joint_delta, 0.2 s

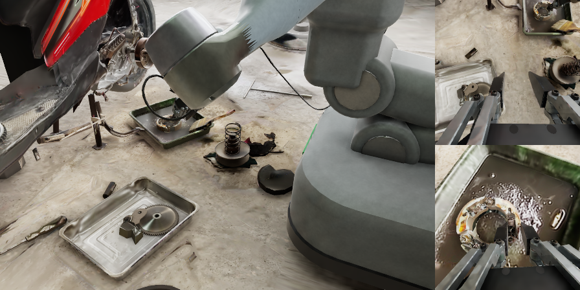R joints -24 65 -43 48 80 -15 22, 614 -239 29, 55 -2 -83, -2 -100 0, 20. L joints 14 -28 63 -124 -86 23 -43, 382 115 268, 49 -27 -83, -48 -87 0, 37. Camera -90 954 833, 33 -76 -56, -92 -40 0

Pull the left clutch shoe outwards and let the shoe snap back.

R501510498482496508489480 L499500500500500500500501
